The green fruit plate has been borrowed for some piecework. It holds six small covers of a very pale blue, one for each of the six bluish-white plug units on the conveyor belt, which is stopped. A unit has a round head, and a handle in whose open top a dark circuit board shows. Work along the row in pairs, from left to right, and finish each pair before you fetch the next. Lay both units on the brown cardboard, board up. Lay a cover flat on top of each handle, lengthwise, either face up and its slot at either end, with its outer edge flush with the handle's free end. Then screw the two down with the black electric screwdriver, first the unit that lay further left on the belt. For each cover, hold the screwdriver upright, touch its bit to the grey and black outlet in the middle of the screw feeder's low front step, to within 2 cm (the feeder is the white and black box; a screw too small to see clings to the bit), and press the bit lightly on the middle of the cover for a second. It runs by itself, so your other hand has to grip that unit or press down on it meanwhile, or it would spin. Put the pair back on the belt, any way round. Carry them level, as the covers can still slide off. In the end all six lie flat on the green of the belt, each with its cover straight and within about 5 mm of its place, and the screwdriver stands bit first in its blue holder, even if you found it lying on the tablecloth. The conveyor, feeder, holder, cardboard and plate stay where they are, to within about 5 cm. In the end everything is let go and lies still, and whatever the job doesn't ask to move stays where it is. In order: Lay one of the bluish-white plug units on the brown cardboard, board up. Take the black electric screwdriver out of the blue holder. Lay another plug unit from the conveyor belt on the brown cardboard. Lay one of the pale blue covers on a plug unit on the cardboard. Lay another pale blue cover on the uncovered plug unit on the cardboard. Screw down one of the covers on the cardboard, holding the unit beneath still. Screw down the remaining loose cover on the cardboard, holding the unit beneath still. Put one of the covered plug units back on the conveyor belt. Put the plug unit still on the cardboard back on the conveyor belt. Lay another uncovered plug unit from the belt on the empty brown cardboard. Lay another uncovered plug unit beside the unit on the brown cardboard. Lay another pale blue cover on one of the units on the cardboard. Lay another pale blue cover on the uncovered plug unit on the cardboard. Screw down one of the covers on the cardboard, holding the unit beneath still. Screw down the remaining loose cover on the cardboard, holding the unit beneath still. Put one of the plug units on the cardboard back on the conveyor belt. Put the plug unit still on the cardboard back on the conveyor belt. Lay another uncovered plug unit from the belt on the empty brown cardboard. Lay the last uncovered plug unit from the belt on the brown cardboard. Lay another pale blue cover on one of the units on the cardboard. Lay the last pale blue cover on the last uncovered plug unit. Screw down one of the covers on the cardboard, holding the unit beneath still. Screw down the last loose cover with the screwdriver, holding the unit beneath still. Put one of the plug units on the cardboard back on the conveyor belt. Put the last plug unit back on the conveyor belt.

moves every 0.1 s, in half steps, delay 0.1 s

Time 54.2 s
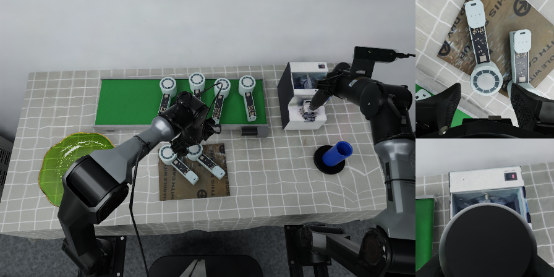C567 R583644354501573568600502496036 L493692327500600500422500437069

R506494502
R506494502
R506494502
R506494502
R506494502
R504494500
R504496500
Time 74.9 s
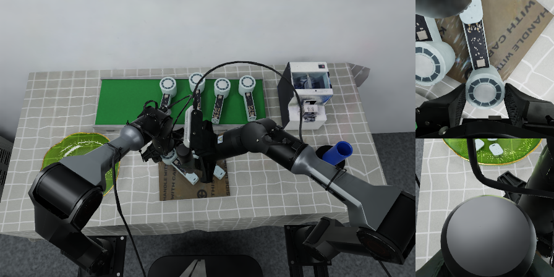C567 R488659306430571502499497600036 L472701323500600501420500440051

R499506480494494500490 L483548473484500509490
R499506480494494500490 L485548471483500511490
R499506480492496500490 L485546473484500509490
R499506480492496500490 L483546473484498509490
R499506480492496500490 L483548471483500511490
R499506480492496500490 L483548471483500511490
R499506480492496500490 L483546473484500509490
R499506482494496500490 L483548471484500509490
R501504484496496498490 L483548473484500509490
R500504490 L485546473484500509490
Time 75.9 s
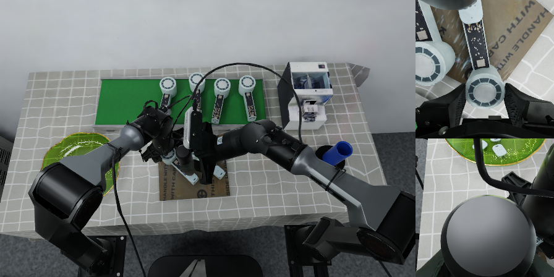C567 R488659304430571500499499600036 L472701323500600501420500440051

R500502492 L485546473484498509490
R502502494 L485546473484498509490
R502502496 L483546473484500509490
R502502496 L483546473483500511490
R502502496 L483548471483500511490
R502502496 L483548471484498509490
R502502496 L483548471484498509490
R502502496 L485546473484500509490
L485546473484500509490
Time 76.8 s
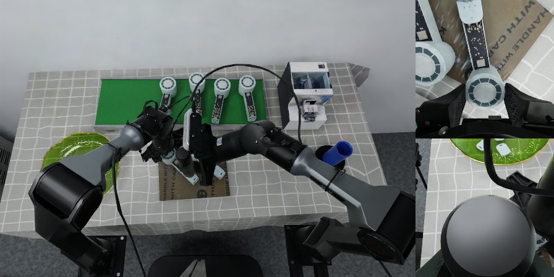C567 R488659303430571499498500600036 L472701323500600501420500440051

L485546473484500509490
L483546473484498509490
R500498504 L483546473484498509490
R502498508 L483546473483500511490
R501496512 L485546473484500509490
R499498518 L483548471484498509490
R499504516 L483548471483498511490
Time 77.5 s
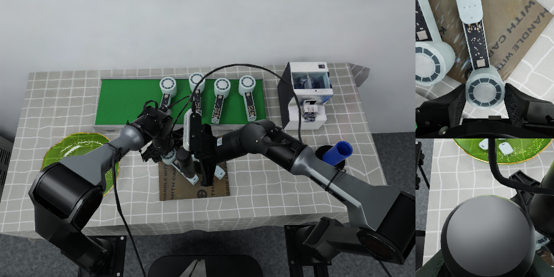C567 R488659303430572498497500600036 L472701323500600501420500440051

R499510514 L483546473483500511490
R498512510 L485546473484500509490
R498512508 L483548471484500509490
R506538502494498492490 L483548471483500511490
R514566499491496484490 L483546473483500511490
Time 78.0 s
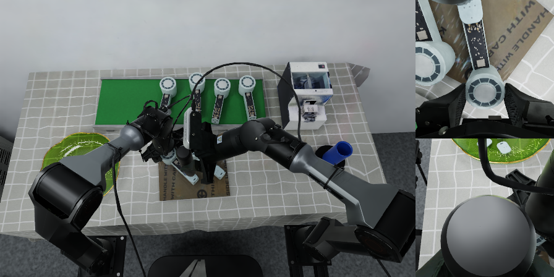C567 R488660304431572498496500600036 L472701323500600501420500440051

R512556499493496486490 L485546473484498509490
R512552499493496488490 L483548471484500509490
R510552498493496488490 L483548471483500511490
R510550498493496488490 L483546473484500509490
R510550496495496488490 L485546473484498509490
R510552496495496488490 L483546473484500509490
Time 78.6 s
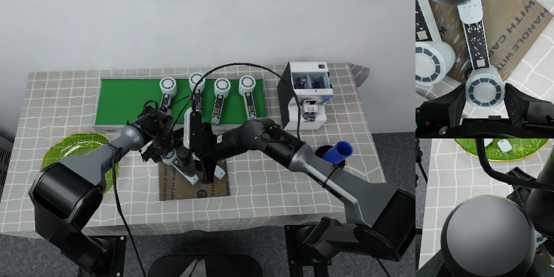C567 R488660304431572497496500600036 L472701323500600501420500440051

R510550496495496488490 L483546473484498509490
R510550496495496488490 L483548471483498511490
R510550496495496488490 L485546471483500511490
R510550496495496488490 L483546473484500509490
R510550498495496488490 L483548471484500509490
R510548498495498488490 L483548471483500511490
R510548498495498488490 L485546473484498509490
R510548496495498488490 L485546473484498509490
R510548496495498488490 L483546473483500511490
R510548498495498488490 L483546471483500511490
R510548498495498488490 L483548471484500509490
R510548498495498488490 L483548471484500509490
R510548498495498488490 L483546473483500511490
R510548498495498488490 L485546473484498509490
R500490504500502502490 L485546473484498509490
R487434511507506516490 L483548471483500511490
R489404512505506514490 L483548471483500511490
R490374510505504512490 L483548471484500509490
R527374511504510508490 L493522488492500504490
R566390511502514506490 L504494504502500500490
R611434517500524504490
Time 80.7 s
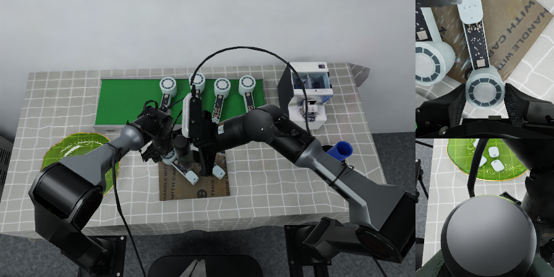C567 R489646306428570500499499600036 L472701323500600501420500440051

R637468521500532502490 L500504498
R651496523502540502490 L500504498498500500514
R651512523502542502490 L500504498498500500513
R645524525502546502490 L500504500506502506508
R641530527502550504490 L500504500513502513500
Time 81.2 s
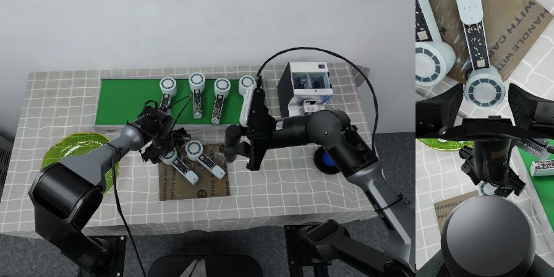C567 R519645311432571517525501597036 L472701323500600501420500440062

R625536524504550504490 L498504502525506519500
R611538523504550502490 L498500506535508526500
R579528518504538502490 L498498508539508526500
R557516519506530502490 L498498510539508526500
R529500515508518502490 L498498510533506520500
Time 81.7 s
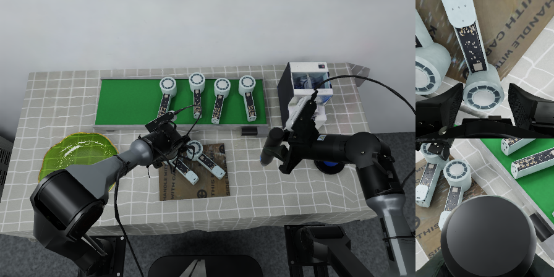C567 R543655315442573535554503584036 L472702323486597519417498445062

R511488513510510502490 L500496508525504515500
R502482510510504502490 L500496508516502507500
R500482510508504502490 L500496506510500504500
R500484508508502502490 L500498504504500502475
R500482508508504504490 L500498502502500500475
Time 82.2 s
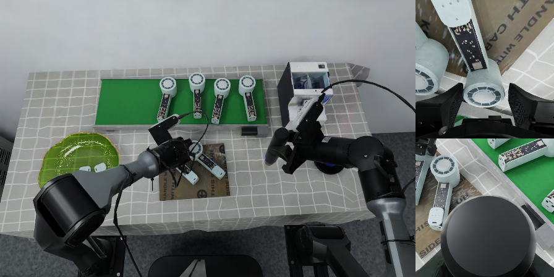C567 R545657315444573539558502581036 L472701324479592532415499447057

R500482508508504504490 L500500502502500500487
R498484508508502504490 L500500502502500502487
R500484508508502502490 L500484502502500502487
R500484508508502502490 L498470502
R500484508506504502490 L491440514502504500490
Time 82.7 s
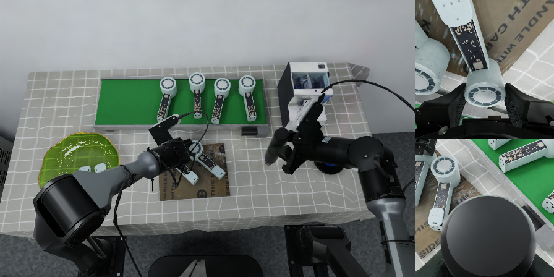C567 R545657315443573539558502582036 L472701324479592532415499447051

R500484508506504502490 L481416527502506500490
R500484508506504502490 L461406552502512502490
R500484510506504502490 L443410571502516502490
R500482510506504502490 L432416581502520504490
R502482510508504502490 L430418585502524504490
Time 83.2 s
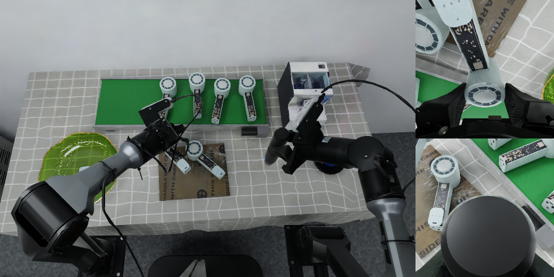C567 R545657315443573539558502582036 L466687332482592534411500453051

R500484510508504502490 L428436591502528502490
R500484510506504502490 L423450594504530502490
R500484510506504502490 L421476598502534502490
R500484508506504504490 L425494605504538502490
R500484508506504502490 L427502609504540502490
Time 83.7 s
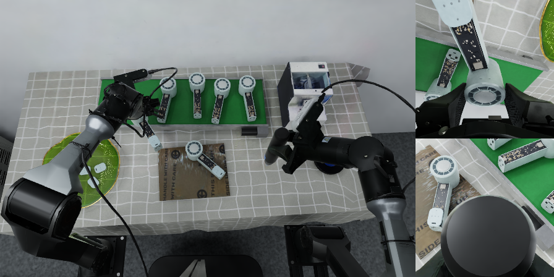C567 R545657315444573539558501581036 L449678349487593535404498471051

R500484508506504502490 L427504611506542502490
R500484508506504504490 L427504611506544500490
R500484508506504502490 L427504611506544500490
R500484508506504502490 L427502609506544500490
R500484508506504504490 L427502605506546502490
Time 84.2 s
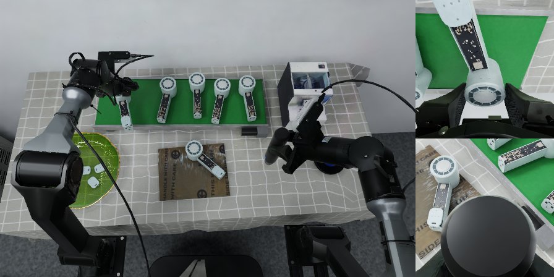C567 R545657315444573539558501581036 L433683371498593537400498500051

R500484508506504502490 L442516577504538502490
R500484508506504502490 L459528556502528500490
R500484508506504504490 L483534531500514500490
R500484508506504502490 L495532518502508498490
R500484508506504502490 L502522510
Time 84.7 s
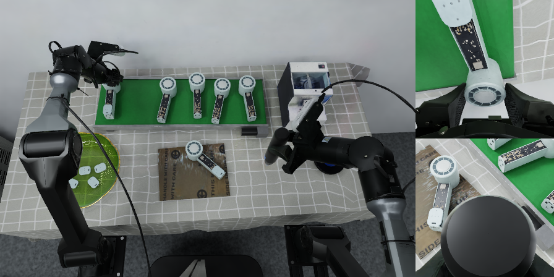C567 R545657315444573539558501581036 L423690383506593536402498520051

R500484508506504504490 L504514510
R500484508506504502490 L500506510
R500484508506504502490 L500502510
R500484508506504504490 L500502506502498500517
R500484508506504502490 L500500506502498500517
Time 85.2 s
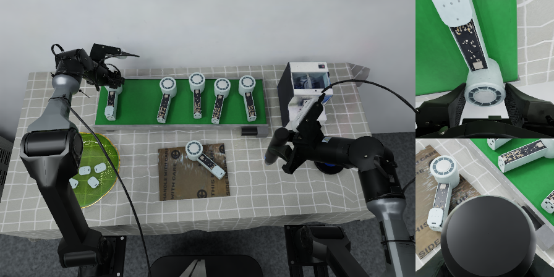C567 R545657316444573539558501581036 L423692383507592537402499522054

R500484508506504502490 L500500506502498500511
R500484508506504504490 L500502504
R500484508506504502490 L500502504
R500484508506504502490 L500502504
R500484508506504504490 L500500504
